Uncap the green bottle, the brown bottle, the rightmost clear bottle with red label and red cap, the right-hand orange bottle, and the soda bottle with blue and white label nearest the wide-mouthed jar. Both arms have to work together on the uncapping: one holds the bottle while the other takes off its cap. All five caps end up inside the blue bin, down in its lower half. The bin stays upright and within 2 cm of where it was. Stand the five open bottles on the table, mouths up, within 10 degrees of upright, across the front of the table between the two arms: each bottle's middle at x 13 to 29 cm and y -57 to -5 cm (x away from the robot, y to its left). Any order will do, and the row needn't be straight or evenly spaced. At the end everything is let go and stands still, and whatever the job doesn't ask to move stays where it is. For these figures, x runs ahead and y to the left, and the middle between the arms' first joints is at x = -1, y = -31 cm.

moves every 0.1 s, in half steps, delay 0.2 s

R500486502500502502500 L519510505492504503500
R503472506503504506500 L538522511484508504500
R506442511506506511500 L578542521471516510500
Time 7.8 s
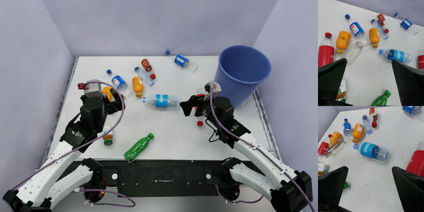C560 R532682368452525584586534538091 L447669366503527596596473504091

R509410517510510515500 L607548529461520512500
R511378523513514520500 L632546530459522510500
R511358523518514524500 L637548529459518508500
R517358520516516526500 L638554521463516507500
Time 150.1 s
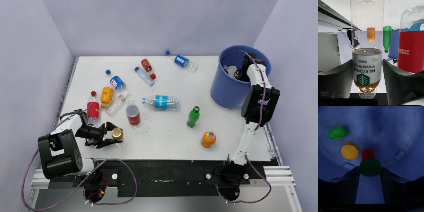C560 R607722403493598518583496555041 L454709336579561502499498600052

R500508486495500505490 L501504496495498497490
R498508486495500505490 L501504496
R498508486493500507490 L501506494
R498508486493500505490 L501506496
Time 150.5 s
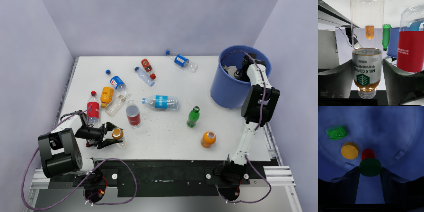C560 R607722403493598518583495555041 L455709336581559503497499600052

R498508486493500505490 L501506496
R498508486493500507490 L499506496
R498506486493500507490 L499506496
R498506486493500505490 L499506494
R498506486493500505490 L499506496
R498508486493500505490 L499506496
R500508486493500507490 L499506494
R500506486493500507490 L499506496
R498506486493500505490 L499506496
R498508486493500505490 L499506496
R498506486493500507490 L499506496
R498506486493500507490 L499506494
R498508486493500507515 L500502498498500500523
R498508486493500505515 L500500500500500500523
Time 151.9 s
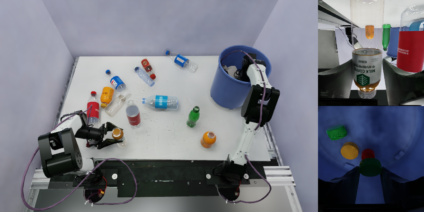C560 R607722403493598518583495555041 L455709336581558503497499600052

R498508486493500507514 L500500500500500500522
R498506486493500507500
R494486489499506506500 L494492499
R491466491503512506500 L486486498
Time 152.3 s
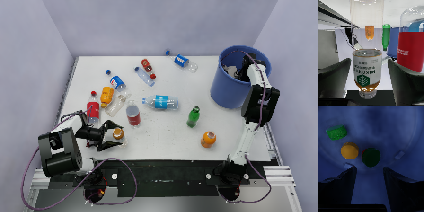C560 R607722403493598518583495555055 L455710337581559504497498600074

R483424496513526508500 L469476496
R480384501522540513500 L455466494
R481346509533546518500 L437448495
R478322517539544521500 L426438488498506500500
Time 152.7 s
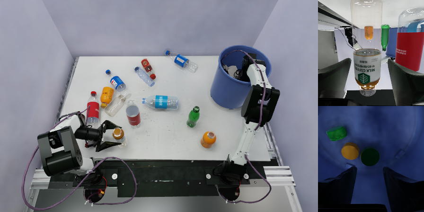C560 R607720403494598520587496549055 L451709337581559506494498600074

R477334523539534521500 L398438496511512521500
R473360522533522521500 L377440504524520539500
R470374514527510518500 L369446529535532564500
R467374513525502517500 L371454547540542579500
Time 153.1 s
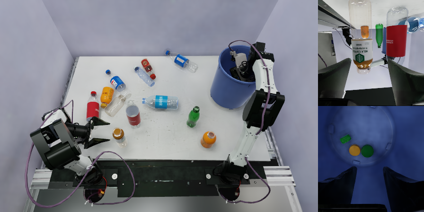C560 R605699408495592539594491533055 L435703341575565512493490599074

R458352500527500516500 L398468579538542581500
R450342487529498516500 L419480609536536580500
R429350468524506529500 L445494639536530570500
R411354454524514537500 L457502662541524563500
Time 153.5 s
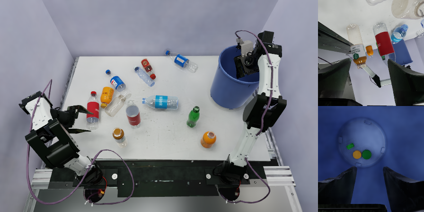C560 R603682412493586551595490530055 L418697352548586518518470594074

R390358439520526556500 L467502679544518556500
R379362431518534568500 L473496690548516552500
R361376419508532582500 L482490697550516549500
R350396410497528591500 L486484700552518549500
